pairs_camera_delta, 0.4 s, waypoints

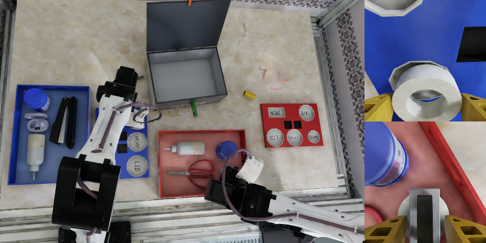R 164 171 836, 4 -18 98, 87 48 5, 34. L -231 4 811, -43 23 87, 6 97 -23, 57. Camera 860, 19 -21 -96

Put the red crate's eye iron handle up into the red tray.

R: position x=-1 y=+0 z=+0 rotation rx=-0.1 ry=-0.4 rz=+0.3 grip=+1 | L: position x=+4 y=-3 z=+5 rotation rx=+1.6 ry=+0.8 rz=-0.6 grip=-41
